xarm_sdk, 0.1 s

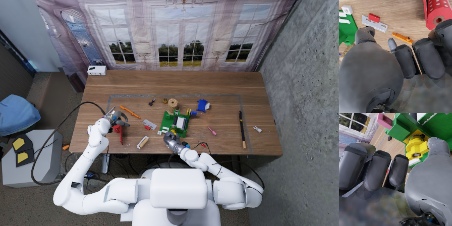R 431 3 77, 94 -18 -28, -20 -98 -3, 45, tips -70 -134 235, -67 -190 235, -26 -135 139, -12 -144 129, 5 -151 122. L 449 292 181, -17 -40 -90, 82 45 -36, 32, tips -69 148 218, -70 190 219, -32 147 125, -13 153 117, 9 153 118. Camera -107 31 1335, 48 0 -88, 1 -100 1
right.set_servo_cartesian([430.8, 2.8, 76.8, -173.4, -73.5, -17.6])
right.set_gripper_position(409)
right.move_thumb(-69.6, -133.8, 234.8)
right.move_index(-67.3, -190.2, 235.2)
right.move_middle(-26.0, -134.9, 138.8)
right.move_ring(-11.8, -143.6, 128.7)
right.move_little(5.4, -150.9, 122.4)
left.set_servo_cartesian([448.6, 291.8, 181.2, -158.2, 14.6, 124.6])
left.set_gripper_position(288)
left.move_thumb(-69.2, 148.0, 218.4)
left.move_index(-69.5, 189.6, 218.6)
left.move_middle(-31.6, 146.9, 124.8)
left.move_ring(-13.0, 153.3, 116.9)
left.move_little(8.7, 152.7, 118.4)

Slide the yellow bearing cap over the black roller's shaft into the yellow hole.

right.set_servo_cartesian([433.7, 1.9, 76.8, -174.1, -73.5, -17.1])
right.set_gripper_position(0)
right.move_index(-67.2, -190.0, 235.2)
left.set_servo_cartesian([448.8, 292.0, 181.2, -158.2, 14.7, 124.7])
left.set_gripper_position(282)
left.move_thumb(-69.3, 147.9, 218.4)
left.move_index(-69.6, 189.8, 218.6)
